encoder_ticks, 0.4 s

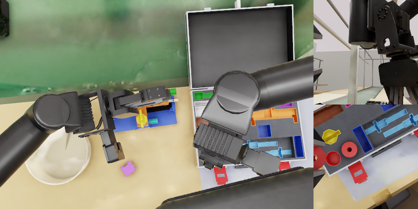R joints -60 -33 101 -118 38 -53 80, 151 -92 140, -14 -9 -99, -80 59 6, 35. L joints -37 45 -77 -86 -63 -38 52, 310 9 251, 0 -97 26, 0 -26 -97, 43. Camera 190 50 904, 15 -3 -99, -22 -98 0
1361,1671,3202,706,2480,1446,2957,35,1624,2563,1173,1070,1335,1620,2643,43

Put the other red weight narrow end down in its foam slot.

1383,1716,3233,772,2478,1462,2972,0,1624,2563,1173,1070,1335,1620,2643,42
